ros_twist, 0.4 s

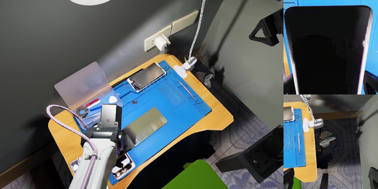R 280 -360 305, 48 -2 -88, 0 -100 2, 90. L 274 152 29, 9 3 -100, 6 -100 -2, 75. Camera 130 129 707, 36 -23 -90, -53 -85 0

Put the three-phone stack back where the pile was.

right_twist: {linear: {x: 0.000, y: 0.000, z: 0.000}, angular: {x: 0.00, y: 0.00, z: 0.00}}
right_gripper: {position: 0.090}
left_twist: {linear: {x: 0.013, y: 0.052, z: 0.071}, angular: {x: 0.00, y: -0.01, z: 0.00}}
left_gripper: {position: 0.063}
